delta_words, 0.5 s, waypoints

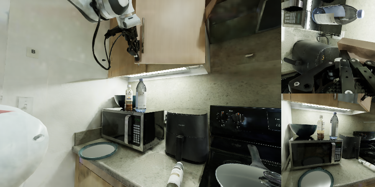R -24 -233 637, 25 69 68, 31 -72 62, 0. Camera 377, 0 -5 100, 100 -2 0

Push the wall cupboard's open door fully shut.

R right 8 up 9 away 75 tipaway 2 cw 2 tipleft 1
